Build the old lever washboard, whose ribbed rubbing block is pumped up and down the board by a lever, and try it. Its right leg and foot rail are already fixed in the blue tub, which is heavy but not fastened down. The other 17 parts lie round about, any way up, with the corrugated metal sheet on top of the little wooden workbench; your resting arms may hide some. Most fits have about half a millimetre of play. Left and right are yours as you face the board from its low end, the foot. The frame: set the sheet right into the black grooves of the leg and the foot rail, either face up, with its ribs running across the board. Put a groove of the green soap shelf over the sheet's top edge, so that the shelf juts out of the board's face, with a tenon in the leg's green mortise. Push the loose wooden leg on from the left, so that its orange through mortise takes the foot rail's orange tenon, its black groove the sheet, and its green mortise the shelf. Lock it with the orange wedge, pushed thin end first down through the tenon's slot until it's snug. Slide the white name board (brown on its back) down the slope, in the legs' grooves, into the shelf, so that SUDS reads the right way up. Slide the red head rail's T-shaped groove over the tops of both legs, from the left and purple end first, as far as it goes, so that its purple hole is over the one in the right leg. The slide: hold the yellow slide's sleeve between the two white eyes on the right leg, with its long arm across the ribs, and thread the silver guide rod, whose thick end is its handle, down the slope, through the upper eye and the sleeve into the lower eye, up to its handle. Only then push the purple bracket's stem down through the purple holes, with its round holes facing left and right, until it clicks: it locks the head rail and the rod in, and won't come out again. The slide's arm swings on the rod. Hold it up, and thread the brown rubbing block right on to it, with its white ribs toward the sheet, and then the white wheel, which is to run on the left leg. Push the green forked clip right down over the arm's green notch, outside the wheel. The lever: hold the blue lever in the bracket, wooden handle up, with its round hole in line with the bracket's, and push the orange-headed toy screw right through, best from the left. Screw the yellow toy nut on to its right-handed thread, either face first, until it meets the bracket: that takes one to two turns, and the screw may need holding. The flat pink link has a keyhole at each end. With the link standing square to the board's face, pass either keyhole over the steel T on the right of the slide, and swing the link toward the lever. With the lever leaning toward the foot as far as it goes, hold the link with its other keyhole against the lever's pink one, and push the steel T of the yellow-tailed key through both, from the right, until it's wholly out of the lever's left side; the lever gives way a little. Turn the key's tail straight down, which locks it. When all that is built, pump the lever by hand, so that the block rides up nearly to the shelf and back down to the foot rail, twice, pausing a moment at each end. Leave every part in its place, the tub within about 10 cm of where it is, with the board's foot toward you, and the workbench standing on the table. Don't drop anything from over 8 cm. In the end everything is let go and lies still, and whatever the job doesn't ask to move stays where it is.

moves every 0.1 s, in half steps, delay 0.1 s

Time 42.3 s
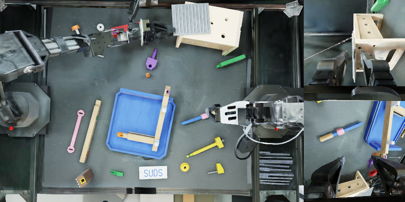C587 R553676252462592500408462493060 L522679319599503516497600501023

hold
hold
hold
hold
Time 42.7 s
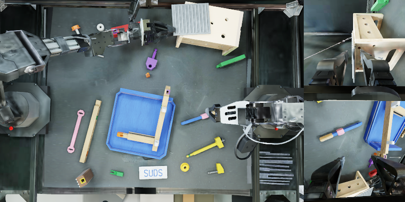C587 R553676252462592500408462493060 L523679320599503516497600501023

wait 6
L504502501497500513500
L506502502498500524500
L509496502499498530500
L510492500500498531500
L507492498501500521500
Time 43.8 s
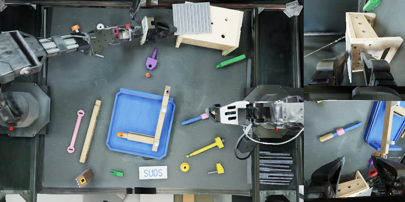C587 R553676252462592500408462493060 L524681321597519516481598497024

L503492497504502511500
L500492497
L500494497
L500492497
